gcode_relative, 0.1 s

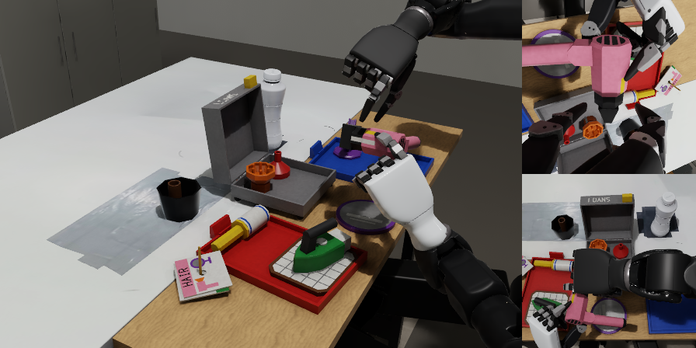R 336 82 222, 22 30 -93, 9 94 32, 51, tips 22 60 204, 18 130 203, 3 68 134, -20 76 137, -43 84 138. L 308 98 188, 68 -65 35, 12 56 82, 41, tips 5 81 186, 9 144 182, 20 97 133, 42 104 129, 65 111 125. Camera 57 906 578, 45 -76 -48, -86 -51 1

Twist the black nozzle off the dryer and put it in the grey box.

T1 G91 G1 X3.6 Y3.0 Z-8.6 A0.0 B0.0 C-0.2 S56.8
T2 G91 G1 X-0.2 Y-0.9 Z0.0 A0.1 B0.1 C-0.2 S31.1
